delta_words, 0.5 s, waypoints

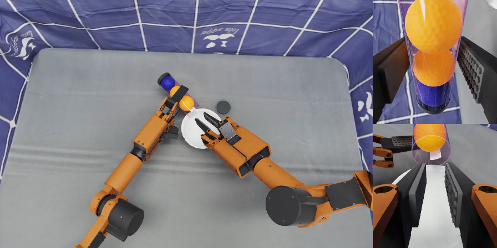R 49 626 218, -47 59 65, 81 0 59, 18. L -8 633 289, 49 22 84, -13 97 -18, 41. Camera 723, 1 95 32, 100 -1 0

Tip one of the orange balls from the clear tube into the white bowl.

R left 3 down 32 near 12 cw 2 close 1 L right 0 close 19
